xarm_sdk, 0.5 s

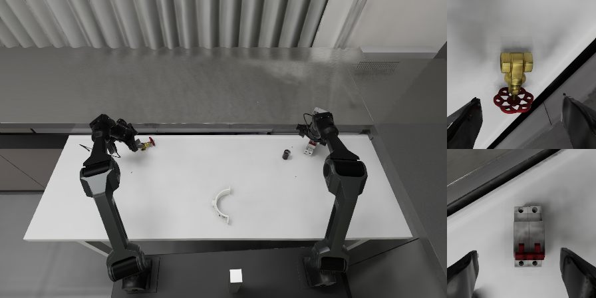R 502 -391 105, 34 -21 -92, -53 -85 0, 68. L 530 390 77, 33 -29 -90, 86 48 16, 68. Camera -129 26 956, 57 -2 -82, -3 -100 1
right.set_servo_cartesian([502.5, -390.7, 105.4, 179.8, -23.7, -32.0])
right.set_gripper_position(605)
left.set_servo_cartesian([530.1, 389.7, 77.1, 170.1, 24.3, 115.0])
left.set_gripper_position(604)

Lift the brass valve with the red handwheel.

right.set_servo_cartesian([517.0, -409.3, 70.8, 179.9, -23.8, -32.0])
right.set_gripper_position(610)
left.set_servo_cartesian([538.3, 389.3, 32.5, 167.9, 23.6, 108.5])
left.set_gripper_position(569)
